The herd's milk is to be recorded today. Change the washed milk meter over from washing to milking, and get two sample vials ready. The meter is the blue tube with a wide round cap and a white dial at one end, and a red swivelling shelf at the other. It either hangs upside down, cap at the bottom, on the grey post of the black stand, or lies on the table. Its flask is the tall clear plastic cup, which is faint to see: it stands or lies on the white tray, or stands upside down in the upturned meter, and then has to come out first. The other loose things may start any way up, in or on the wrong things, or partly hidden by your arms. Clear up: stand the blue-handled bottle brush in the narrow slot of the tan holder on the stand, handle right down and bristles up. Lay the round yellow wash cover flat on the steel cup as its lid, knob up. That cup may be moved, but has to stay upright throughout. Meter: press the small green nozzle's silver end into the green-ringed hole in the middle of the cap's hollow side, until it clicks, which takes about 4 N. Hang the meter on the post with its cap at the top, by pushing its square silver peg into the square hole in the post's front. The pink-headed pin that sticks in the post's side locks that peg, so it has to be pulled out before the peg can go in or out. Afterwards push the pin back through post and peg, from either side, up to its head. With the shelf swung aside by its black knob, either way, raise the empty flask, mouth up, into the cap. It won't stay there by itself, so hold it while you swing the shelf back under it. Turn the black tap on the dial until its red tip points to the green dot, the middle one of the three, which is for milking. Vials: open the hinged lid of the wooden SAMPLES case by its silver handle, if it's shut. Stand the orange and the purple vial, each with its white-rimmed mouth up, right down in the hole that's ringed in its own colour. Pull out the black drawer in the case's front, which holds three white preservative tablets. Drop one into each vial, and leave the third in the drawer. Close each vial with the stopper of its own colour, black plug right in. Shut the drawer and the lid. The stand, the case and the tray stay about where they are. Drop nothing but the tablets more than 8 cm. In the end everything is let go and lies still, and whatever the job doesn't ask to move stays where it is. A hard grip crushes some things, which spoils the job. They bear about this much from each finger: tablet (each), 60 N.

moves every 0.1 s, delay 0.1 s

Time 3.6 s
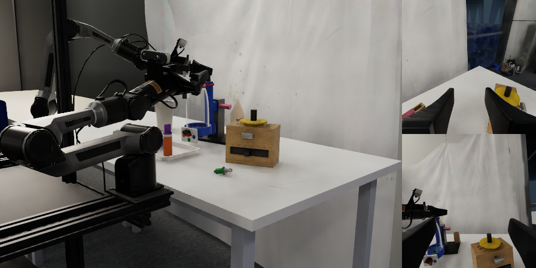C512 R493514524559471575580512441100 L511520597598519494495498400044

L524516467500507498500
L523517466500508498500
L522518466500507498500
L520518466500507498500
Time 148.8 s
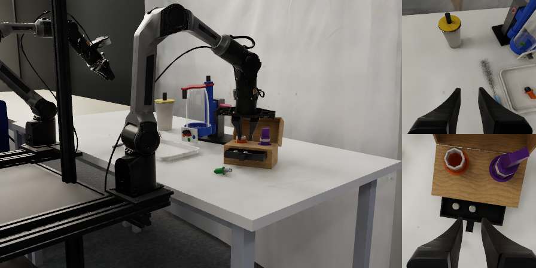C512 R532564542505597525596502473025 L417527637552575541559503419025

R499502500
R499501500
R499498500
R499495500
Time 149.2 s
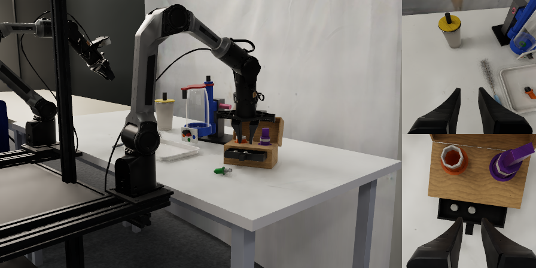C512 R532567542505597525596502472025 L417527637552575541559503419025

R498494500
R498494500
R498494500
R498494500
R499494500
R499494500
R499493500
R499494500
R499494500
R500493500
R500494499
R500496500
R500499501
R500505503
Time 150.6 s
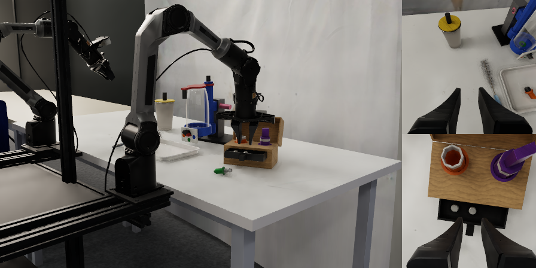C512 R532567542505597525596502472025 L417527637552575541559503419025

R500510504499500499500
R500512504
R501510504
R501507503
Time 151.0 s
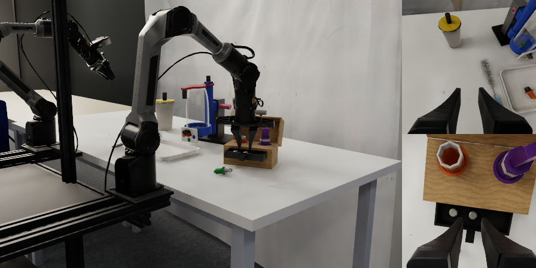C512 R532572543505597524596502472025 L417527637552575541559503419025

R500503502
R500502502
R500503502
R500504502
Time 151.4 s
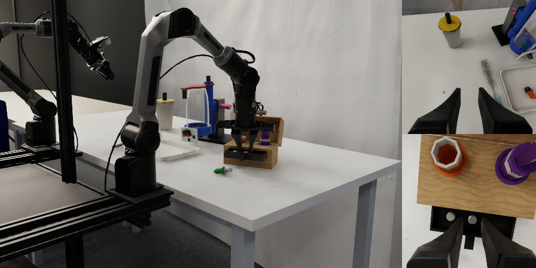C512 R533574544506597523596501472025 L417527637552575541559503419025

R500504503
R500502503
R500499502
R499498501
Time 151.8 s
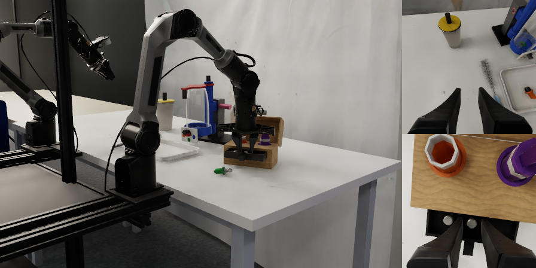C512 R533577544506597523596501472025 L417527637552575541559503419025

R498498501
R498498501
R498498500
R498498500
R498498500
R498498500
R498498501
R498498500
R499498500
R498498500
R498498500
R498498500500500500495
R498498500500500500495
R499498500500500500493
